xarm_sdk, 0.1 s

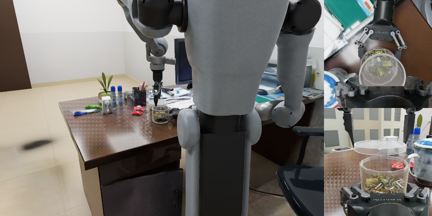R 418 163 24, 34 91 -24, 94 -35 0, 90. L 412 171 103, 0 0 -100, -97 26 0, 97. Camera -690 288 498, 93 -12 -36, -13 -99 0
right.set_servo_cartesian([418.1, 163.2, 23.9, 179.8, -76.4, 69.8])
right.set_gripper_position(753)
left.set_servo_cartesian([412.1, 170.5, 103.2, -180.0, 0.3, -104.9])
left.set_gripper_position(814)

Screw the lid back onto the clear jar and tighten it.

right.set_servo_cartesian([418.2, 163.1, 23.9, 180.1, -76.3, 69.5])
right.set_gripper_position(412)
left.set_servo_cartesian([415.2, 155.7, 89.5, -179.8, 0.2, -104.8])
left.set_gripper_position(476)
